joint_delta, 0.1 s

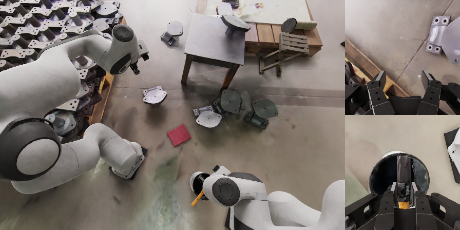R joints -57 45 138 -165 -29 119 85, 12 -94 203, -6 -10 -99, -36 -92 12, 22. L joints -14 -27 27 -148 38 134 -21, 437 526 302, 22 30 -93, -56 -74 -37, 59. Camera 34 100 960, 31 14 -94, 40 -92 0

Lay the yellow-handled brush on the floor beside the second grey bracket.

R501520518516511458504478
